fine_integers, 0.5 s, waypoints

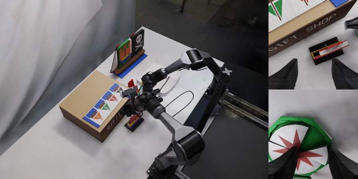R 282 21 24, 0 -8 -100, 36 93 -8, 41. L 264 208 200, 42 -15 -90, -44 -90 -6, 47. Camera -109 693 1158, 36 -49 -79, -81 -59 0
28238,2053,2380,5758,30715,-1295,4124,26402,20764,20021,29305,-6968,7042,4729

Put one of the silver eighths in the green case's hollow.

28014,1569,2680,5760,30758,-1384,4116,26395,20768,20046,29301,-6969,7069,4652
